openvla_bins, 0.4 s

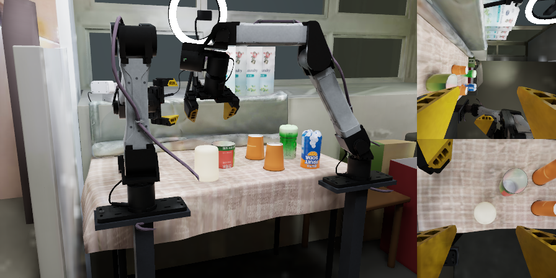R 3 -66 1008, -13 80 58, 94 -9 33, 94. L -112 -124 1120, 72 -14 68, -1 -98 -19, 93. Camera 353, 0 -98 -22

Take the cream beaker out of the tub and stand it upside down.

128 128 128 128 128 128 255 128 128 128 128 128 128 255
